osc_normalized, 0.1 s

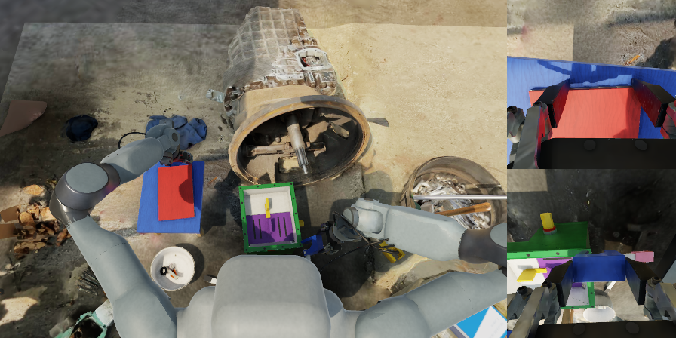R 281 -185 259, -5 30 -95, -99 -12 2, 52. L 576 309 220, 16 1 -99, 9 -100 0, 69. Camera 7 17 1583, 38 1 -93, 2 -100 -1

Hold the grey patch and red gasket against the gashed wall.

[0.000, 0.000, 0.000, 0.000, 0.000, 0.000, 0.77, -0.026, -0.027, 0.002, 0.003, -0.002, -0.041, -0.37]
